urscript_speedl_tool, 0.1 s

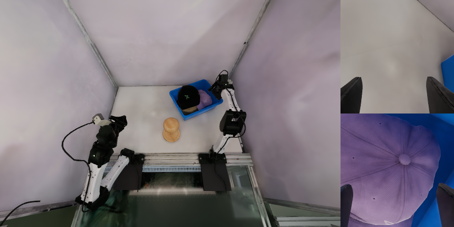R 345 784 653, 16 78 61, 73 32 -60, 69. L -316 653 351, -19 22 96, 77 -57 29, 53. Camera 976, -2 86 51, 100 2 0

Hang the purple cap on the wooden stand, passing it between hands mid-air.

speedl(in_tool([-0.001, 0.011, 0.009, 0.03, -0.04, 0.06]), a=5) # right
rq_move(52) # right
speedl(in_tool([0.000, 0.000, 0.000, 0.00, 0.00, 0.00]), a=5) # left
rq_move(106) # left
